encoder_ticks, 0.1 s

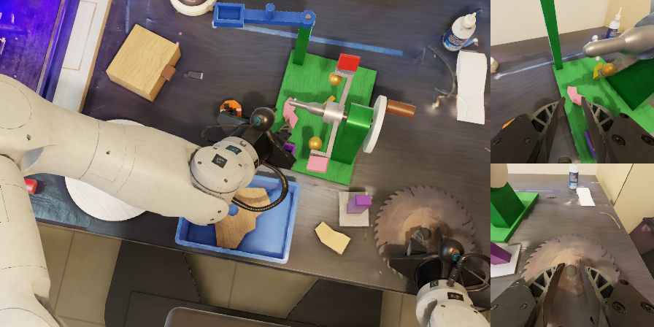R joints -62 -2 -4 -130 74 -15 -45, 288 -292 30, 71 -2 -71, -1 -100 1, 31. L joints 11 -60 37 -108 -100 -14 49, 444 1 50, 70 -32 -64, -42 -91 0, 33. Camera 107 1 1068, 23 4 -97, 18 -98 0
1340,2028,1999,569,2890,1872,1534,31,2177,1371,2471,819,909,1889,2602,33

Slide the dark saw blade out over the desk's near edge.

1337,2013,1996,582,2889,1865,1529,26,2177,1371,2471,819,909,1889,2602,34
